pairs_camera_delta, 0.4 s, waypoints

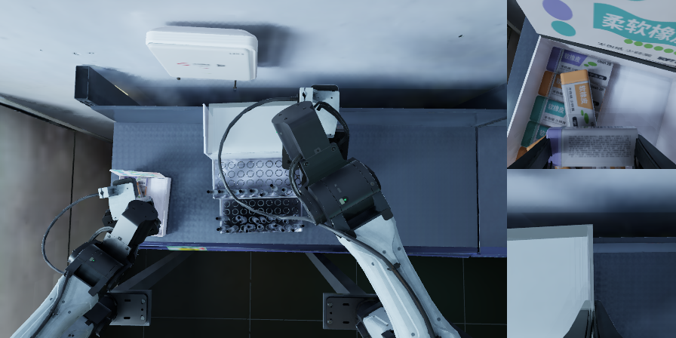R 100 -66 660, 5 -43 90, 100 1 -5, 3. L -262 83 848, -9 -41 91, 98 -20 1, 52. Camera 900, -2 -8 -100

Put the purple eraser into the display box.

R: position x=-38 y=-2 z=+9 rotation rx=-1.4 ry=-0.7 rz=+2.8 grip=-3 | L: position x=-1 y=+4 z=+4 rotation rx=-0.2 ry=+0.0 rz=+0.5 grip=+11
